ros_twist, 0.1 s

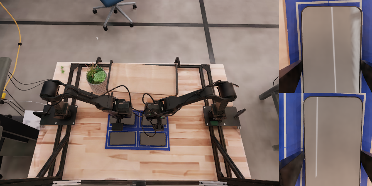R -23 -86 34, -1 24 -97, 100 2 0, 73. L -21 107 34, -2 -24 -97, -100 5 1, 74. Camera -308 11 1028, 42 -1 -91, 0 -100 1

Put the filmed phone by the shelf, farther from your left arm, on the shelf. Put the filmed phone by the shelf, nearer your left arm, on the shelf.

right_twist: {linear: {x: 0.021, y: -0.023, z: 0.285}, angular: {x: 0.00, y: 0.00, z: 0.00}}
right_gripper: {position: 0.060}
left_twist: {linear: {x: 0.058, y: -0.007, z: 0.268}, angular: {x: 0.00, y: 0.00, z: 0.00}}
left_gripper: {position: 0.060}
